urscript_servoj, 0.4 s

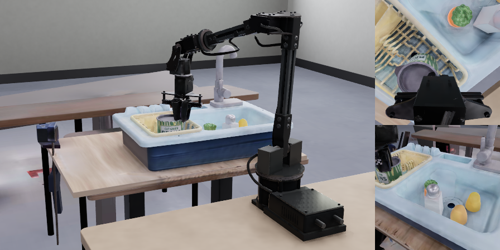R joints 20 -3 20 -1 73 66, 270 98 115, -1 1 -100, -73 -69 0, 6. Camera -860 599 450, 87 -40 -28, -42 -91 0
servoj([0.3435, -0.0489, 0.3412, -0.0186, 1.2753, 1.1561])
rq_move(224)

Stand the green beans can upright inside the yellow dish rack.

servoj([0.3484, -0.0338, 0.3702, -0.0211, 1.2302, 1.1570])
rq_move(255)
